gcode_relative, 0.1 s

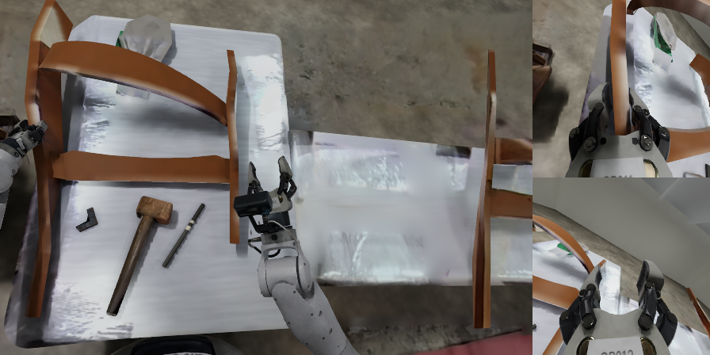R 508 -137 309, 93 21 29, 3 -86 51, 65. L 693 436 68, 89 -10 -44, 14 -86 48, 28. Camera 148 8 951, 44 -20 -88, -2 -98 21

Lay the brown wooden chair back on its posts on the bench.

T1 G91 G1 X-0.2 Y-0.5 Z0.6 A0.0 B0.0 C0.0 S65.3
T2 G91 G1 X0.1 Y0.2 Z-0.7 A-0.1 B0.0 C-0.3 S0.0
